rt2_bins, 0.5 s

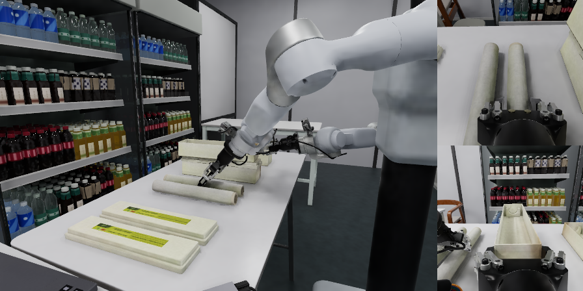R 487 -77 115, 97 1 -26, 2 -100 0, 79. L 615 98 24, 64 -3 -77, -5 -100 0, 52. Camera 250 886 353, 35 -91 -21, -93 -36 -1

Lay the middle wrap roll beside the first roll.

0 128 128 128 128 128 128 141 128 128 129 128 128 128 88
